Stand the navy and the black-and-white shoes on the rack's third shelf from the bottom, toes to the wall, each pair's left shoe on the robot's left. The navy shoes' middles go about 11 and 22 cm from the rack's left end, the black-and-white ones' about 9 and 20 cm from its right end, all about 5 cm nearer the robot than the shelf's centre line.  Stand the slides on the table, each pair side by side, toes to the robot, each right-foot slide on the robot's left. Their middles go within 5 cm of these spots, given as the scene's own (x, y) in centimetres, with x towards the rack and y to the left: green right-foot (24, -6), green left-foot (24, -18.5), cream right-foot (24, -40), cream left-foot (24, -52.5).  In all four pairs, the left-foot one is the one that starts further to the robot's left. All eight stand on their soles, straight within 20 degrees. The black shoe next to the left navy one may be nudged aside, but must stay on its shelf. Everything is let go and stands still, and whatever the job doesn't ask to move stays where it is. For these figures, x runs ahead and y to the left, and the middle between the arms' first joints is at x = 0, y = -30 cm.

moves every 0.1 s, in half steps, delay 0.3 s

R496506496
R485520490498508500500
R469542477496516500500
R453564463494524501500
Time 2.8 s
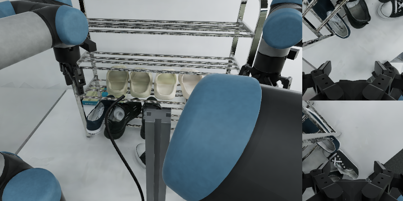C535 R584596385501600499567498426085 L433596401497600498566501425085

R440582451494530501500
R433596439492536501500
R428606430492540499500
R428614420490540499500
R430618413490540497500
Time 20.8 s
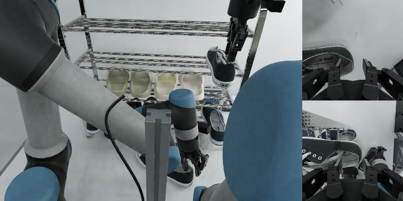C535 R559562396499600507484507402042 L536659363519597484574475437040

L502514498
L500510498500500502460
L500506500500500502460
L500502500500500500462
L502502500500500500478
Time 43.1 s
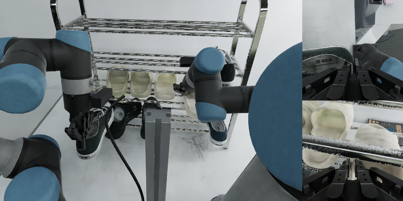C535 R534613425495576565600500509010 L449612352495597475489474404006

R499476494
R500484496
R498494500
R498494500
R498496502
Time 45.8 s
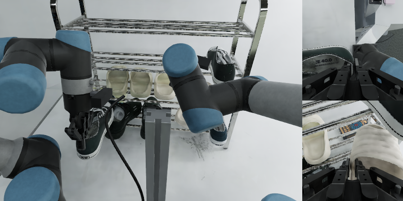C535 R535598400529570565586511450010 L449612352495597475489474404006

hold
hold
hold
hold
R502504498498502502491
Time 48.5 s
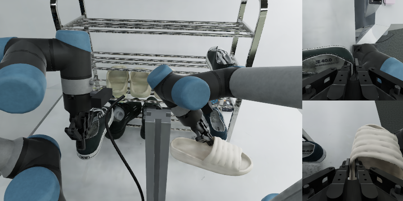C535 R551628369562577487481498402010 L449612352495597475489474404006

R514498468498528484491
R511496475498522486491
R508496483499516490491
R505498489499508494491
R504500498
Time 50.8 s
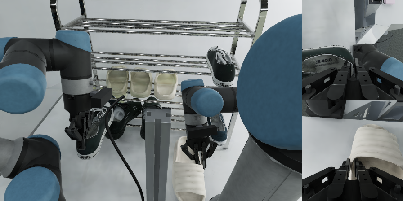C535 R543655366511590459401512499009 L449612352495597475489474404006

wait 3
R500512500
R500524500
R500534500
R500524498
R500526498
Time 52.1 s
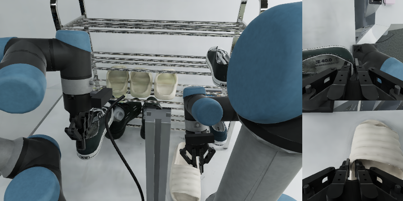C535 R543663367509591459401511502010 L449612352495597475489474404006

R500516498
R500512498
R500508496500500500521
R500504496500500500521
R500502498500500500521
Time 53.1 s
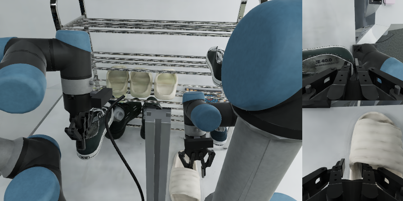C535 R543667366509591459401511502030 L449612352495597475489474404006

R499468510510498499500
R499470510510500499500
R497468510510498501500
R497466510510498501500
R497464512510498501500
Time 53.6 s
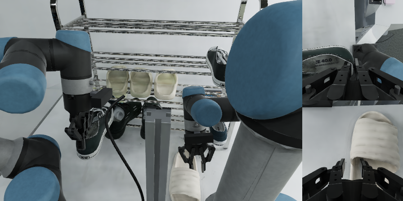C535 R543662370510593464401511502030 L449612352495597475489474404006

R499468512510498499500
R499480508506498499500
R498490504
R498496502
R498496502
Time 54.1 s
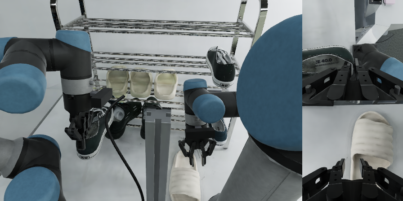C535 R542655371510595470401511502030 L449612352495597475489474404006

R500496502
hold
hold
hold
hold
R500500502502498500500
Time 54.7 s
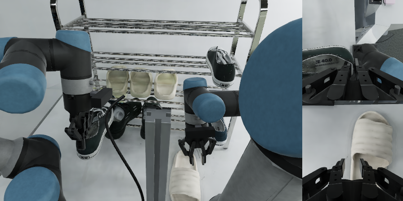C535 R542655372510595470401511501030 L449612352495597475489474404006

R499498508504492502500
R498496518508484503500
R497492529511474505500
R496488539517466504500
R493484545519456504500
R492478553523450503500
R490474557522444501500
R489466562526440499500
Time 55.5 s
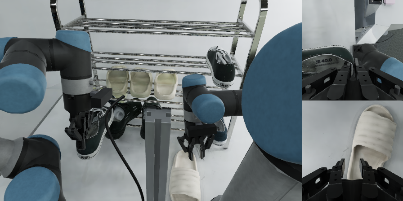C535 R542653379512598482402509482030 L449612352495597475489474404006

R485460564526436497500
R483452566528432495500
R481446565527432491500
R481440563529432487500
R479436559530432482500
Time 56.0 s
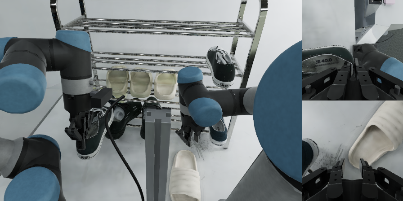C535 R539645392515598508421517441030 L449612352495597475489474404006

R478432555530434480500
R475428549530438478500
R477428543528442477500
R478428539525446475500
R480430533523452473500
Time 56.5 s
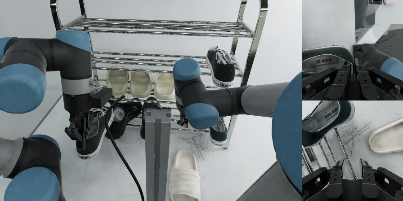C535 R534630406516591539463542417030 L449612352495597475489474404006

R481434526523458475500
R484440520522462477500
R486448516518468480500
R489458511514476482500
R491470507511484487500
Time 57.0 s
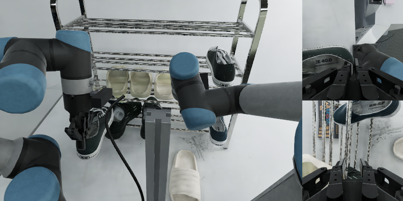C535 R530615413513578561504561421030 L449612352495597475489474404006

R496482504507490491500
R498494500502494496500
hold
hold
hold
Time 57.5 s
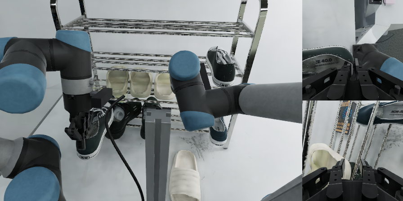C535 R528608415513572568521565427030 L449612352495597475489474404006

hold
R500500502
R498500504501494494500
R497498508502488486500
R495498513501480478500
R494498515501474472500
R492496517502468466500
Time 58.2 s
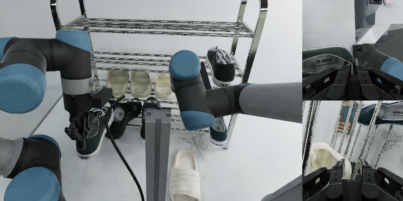C535 R528608415512571569525565428030 L449612352495597475489474404006

R490494519504464461500
R490494521503462457500
R490494521503462453500
R488494521502462451500
R488492521502462451500
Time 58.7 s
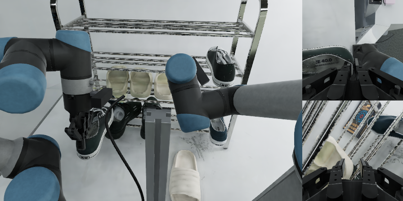C535 R527606419514566574558555440030 L449612352495597475489474404006

R488494519502462451500
R488494519502464451500
R488496516503468453500
R490496515501472458500
R491496511502476464500
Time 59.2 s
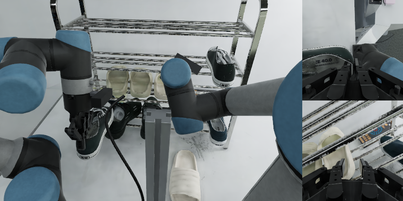C535 R525604424515559580589528463030 L449612352495597475489474404006

R493498509501482470500
R493500507501486478500
R494502505500492486500
R496502502499496494500
hold
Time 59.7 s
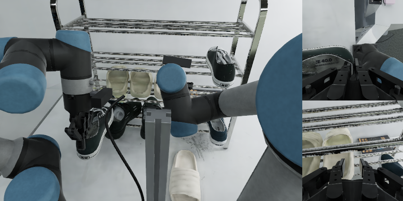C535 R523603426516553583598502479030 L449612352495597475489474404006

hold
hold
hold
R501508510
R502516518
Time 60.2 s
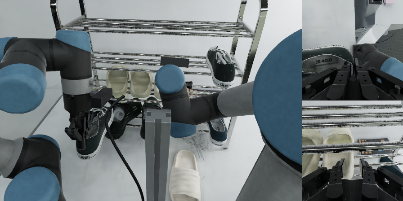C535 R523603426516553583598500481030 L449612352495597475489474404006

R503524524
R505524524
R505524526
R504516520
R504516520
R506518521
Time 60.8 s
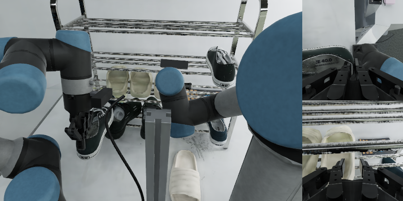C535 R523608431516553583598500481030 L449612352495597475489474404006

R507522527
R507520525
R506516521
R506514517
R506510513
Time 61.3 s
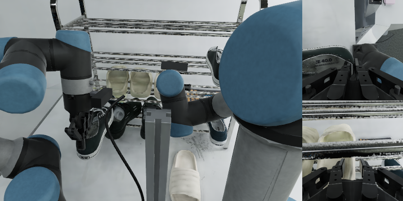C535 R524612435516553583598500481030 L449612352495597475489474404006

R505508509
R503504506500500500470
R502504504500500500470
R502502504500500500470
R502502504500502500485
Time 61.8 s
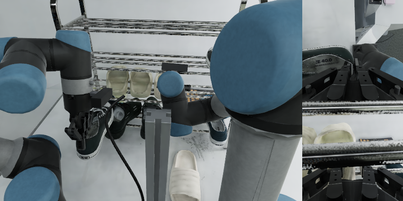C535 R525614438516553583598500481030 L449612352495597475489474404006

R502502502500502500491
R502502502500500500491
R503502490500500500491
R505502477
R506500467
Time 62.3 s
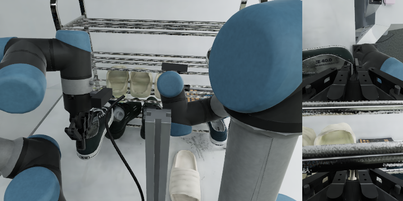C535 R525614438516553583598500481009 L449612352495597475489474404006

R506500465
R504500467
R504500467
R504500467
R504500463
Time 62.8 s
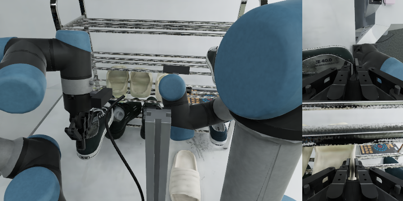C535 R526614433517553583598500481009 L449612352495597475489474404006

R504500463
R503500470
R505500469
R504500467
R506500463
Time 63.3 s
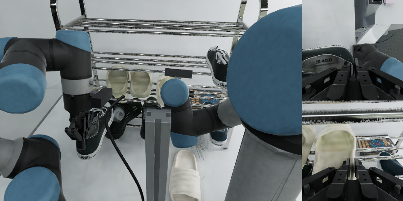C535 R527614426517553583598500481009 L449612352495597475489474404006

R506502465
R505502469
R505500471
R503500471
R505500469
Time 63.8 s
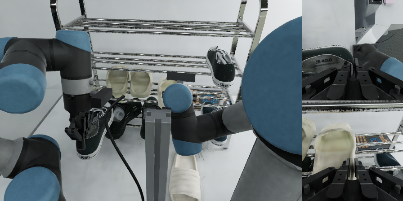C535 R529614419517553583598500481009 L449612352495597475489474404006

R503500471
R503500475
R503500477
R502500482
R502500484
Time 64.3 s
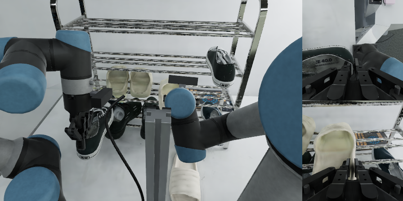C535 R529614414517553583598500481009 L449612352495597475489474404006

R500500486
R503500488
R501500490
R501500494500500500525
R499498494500500500525
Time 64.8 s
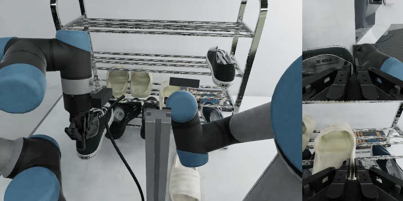C535 R530614411517553583598500481009 L449612352495597475489474404006

R500498496500500500525
R500498496500500500516
R502488498
R502476498
R502466500
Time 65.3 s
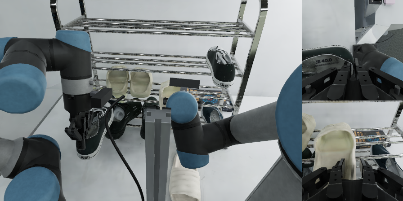C535 R530614410516553583598500481034 L449612352495597475489474404006

R500472500
R500484500
R500494500
hold
hold
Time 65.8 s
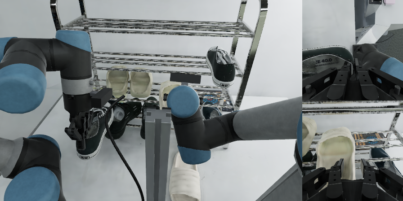C535 R530609410516553583598499481034 L449612352495597475489474404006

R501498512492502501500
R505498524482504504500
R506498534477506507500
R504498522487504506500
R504498520486504504500
R504498522482504504500
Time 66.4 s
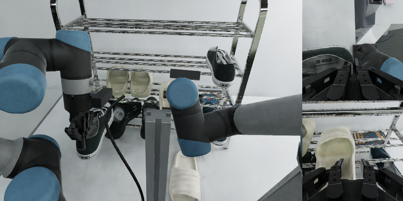C535 R530609413517561578598499479034 L449612352495597475489474404006

R506498532476504505500
R504500522486502504500
R504500522486502504500
R505500524482504504500
R506500532477506507500
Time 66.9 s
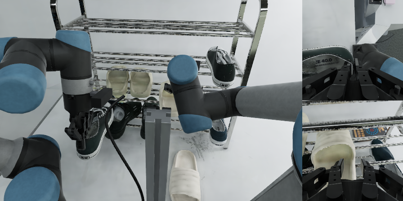C535 R531609418517571568597500477034 L449612352495597475489474404006

R504502522484504504500
R504510516492502503500
R506516513
R506520515
R503514510
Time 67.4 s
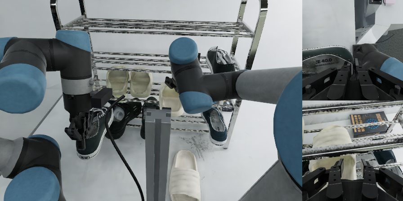C535 R532609422516579560597500475034 L449612352495597475489474404006

R503514508
R503514508
R503516508
R503514506
R502510504500500498466
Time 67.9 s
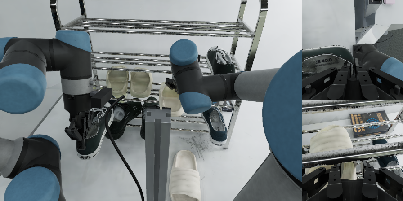C535 R533612425516579560597500475034 L449612352495597475489474404006

R502508502500500498466
R502506500500500500466
R500506500498500500481
R500506500498500500490
R500504500500500500490
